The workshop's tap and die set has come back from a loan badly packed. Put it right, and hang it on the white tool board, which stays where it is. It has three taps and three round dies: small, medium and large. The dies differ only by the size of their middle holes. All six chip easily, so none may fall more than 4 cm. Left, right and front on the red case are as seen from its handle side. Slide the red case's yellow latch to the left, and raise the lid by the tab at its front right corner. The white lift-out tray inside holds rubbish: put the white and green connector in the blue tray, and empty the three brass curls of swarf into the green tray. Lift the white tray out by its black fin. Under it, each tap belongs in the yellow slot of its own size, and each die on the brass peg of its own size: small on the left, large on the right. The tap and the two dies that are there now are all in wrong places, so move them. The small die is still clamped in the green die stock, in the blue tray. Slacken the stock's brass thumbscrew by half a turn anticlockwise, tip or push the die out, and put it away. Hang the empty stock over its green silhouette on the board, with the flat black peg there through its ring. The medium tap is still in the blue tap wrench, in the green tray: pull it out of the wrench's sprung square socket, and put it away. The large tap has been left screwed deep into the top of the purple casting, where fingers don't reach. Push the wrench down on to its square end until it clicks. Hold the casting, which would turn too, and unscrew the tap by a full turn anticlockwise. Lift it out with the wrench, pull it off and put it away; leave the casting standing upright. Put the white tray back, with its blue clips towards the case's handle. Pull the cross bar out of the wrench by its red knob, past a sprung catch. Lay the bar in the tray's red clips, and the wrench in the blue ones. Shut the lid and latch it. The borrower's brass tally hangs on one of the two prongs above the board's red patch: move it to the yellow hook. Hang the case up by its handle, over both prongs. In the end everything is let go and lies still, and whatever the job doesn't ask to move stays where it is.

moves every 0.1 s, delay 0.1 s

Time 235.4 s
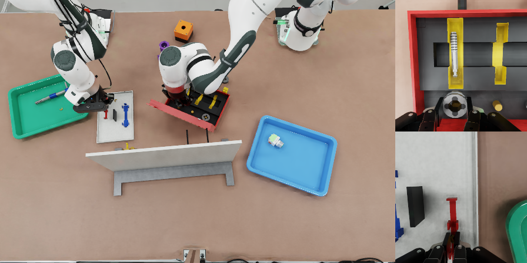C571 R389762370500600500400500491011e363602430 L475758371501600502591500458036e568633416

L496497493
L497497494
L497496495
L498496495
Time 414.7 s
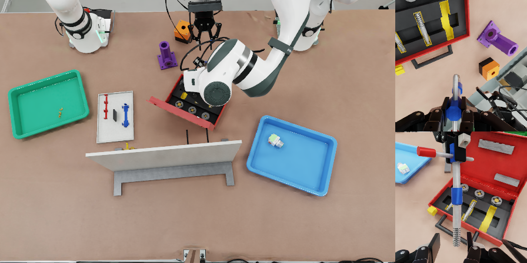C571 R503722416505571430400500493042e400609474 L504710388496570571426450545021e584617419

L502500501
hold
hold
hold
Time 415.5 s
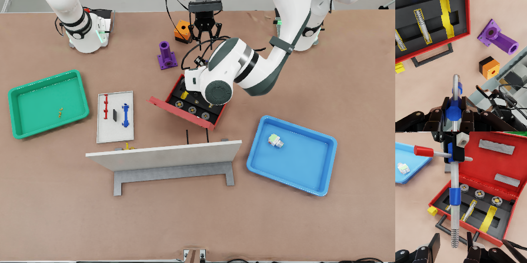C571 R503722416505571429400500493042e400609475 L505709389496570571426450545021e584616420

R500503494497502498500
R500506489494504496500
R500509484493504496500
R500512481493503497500
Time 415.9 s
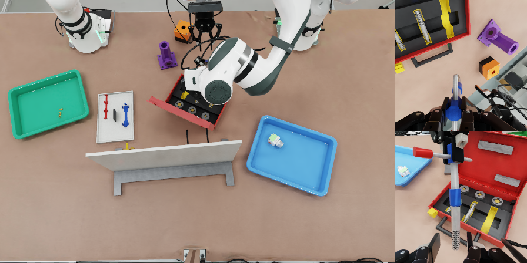C571 R503724414505568426400502496042e402611476 L505709389496570571426450545021e584616420

R501509485495502498500
R503508486497501498500
R504506487
R503506487
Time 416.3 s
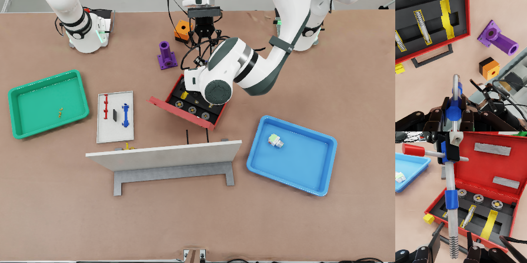C571 R503727411504565424400503498042e404613477 L505710389495571571426450545021e584616420

R502504489
R502504489
R502505489
R502505488
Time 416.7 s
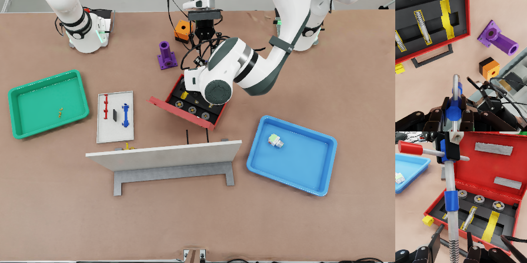C571 R503728409504565424400503498042e406614478 L505710389495571571426450545021e584616420

R502506488
R502505489
R502503491
R502502493
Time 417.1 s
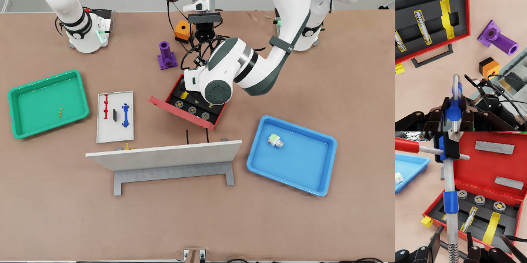C571 R503730407504565424400503498042e407615478 L505710389495571571426450545021e584616420

R502500494
R502500495
R502500495
R501500495
R501500495
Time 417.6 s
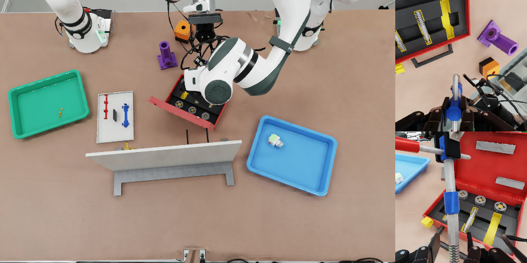C571 R504730407504565424400504497042e407615477 L505710389495571571426450545021e584616420

R500501497
hold
hold
hold
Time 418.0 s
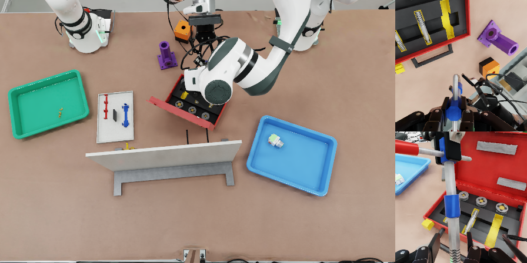C571 R504730406505565424400504497042e407615477 L505710389495571571426450545021e584616420

hold
hold
R499500501500500500460
R499500501500500500460
R499500501500500500460
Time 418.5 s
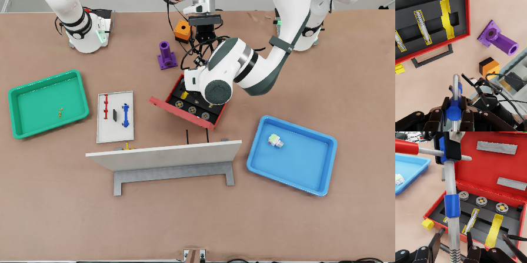C571 R504730406505565424400504497021e407615477 L505710389496571571426450545021e584616420

R499500501500500500474
R499500501500500500484
R499500501500500500484
R499500501500500500484
